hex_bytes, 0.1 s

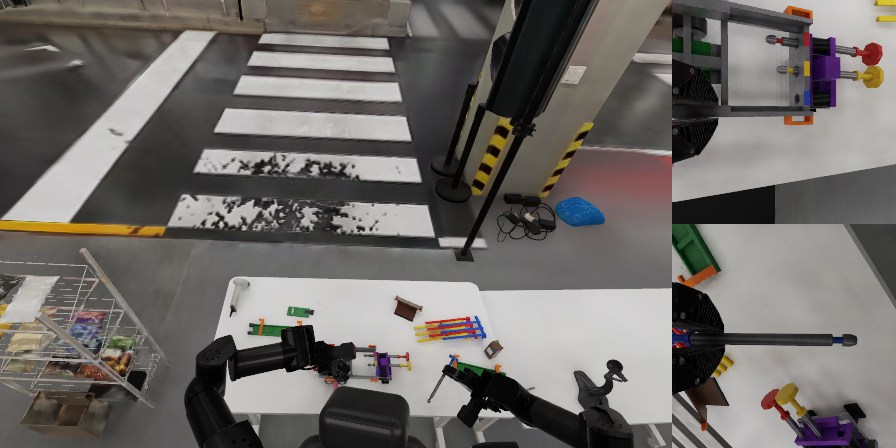R 460 1285 482, -30 77 56, -75 -55 36, 11. L 78 1311 476, 51 86 -1, -2 0 -100, 12. Camera 1398, 2 72 69, 100 -3 0

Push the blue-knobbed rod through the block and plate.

81D82C8017FE7A58D6FFF800800800800800800FFF
